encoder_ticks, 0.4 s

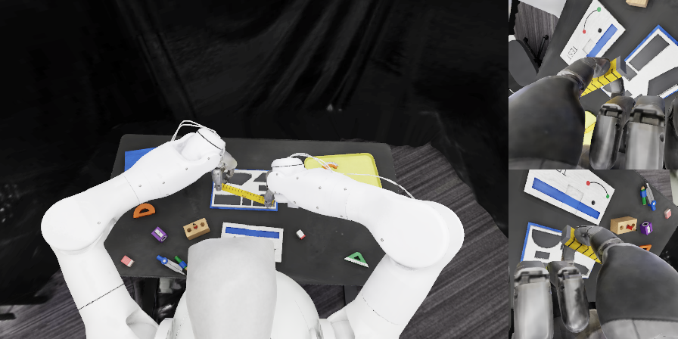R joints 140 -23 -51 106 -11 15 -38, 393 -80 251, -42 11 -90, -86 28 43, 9, tips -40 -88 194, -39 -102 193, -22 -77 99, -3 -78 93, 16 -85 82. L joints 116 -29 -23 85 -61 53 -14, 445 74 258, -39 23 -89, 85 -27 -45, 9, tips -43 83 193, -45 99 192, -28 75 100, -8 77 94, 9 86 86. Camera 78 -28 1154, 43 -1 -90, -1 -100 0
3646,1781,1462,3254,1922,2213,1616,9,-40,-88,194,-39,-102,193,-22,-77,99,-3,-78,93,16,-85,82,3365,1723,1783,3020,1355,2654,1891,9,-43,83,193,-45,99,192,-28,75,100,-8,77,94,9,86,86

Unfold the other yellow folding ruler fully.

3646,1781,1462,3253,1925,2212,1616,0,-40,-87,194,-39,-102,193,-22,-77,99,-3,-78,93,16,-85,82,3364,1723,1784,3018,1348,2656,1906,23,-46,77,196,-47,104,194,-28,75,100,-8,77,94,9,86,86
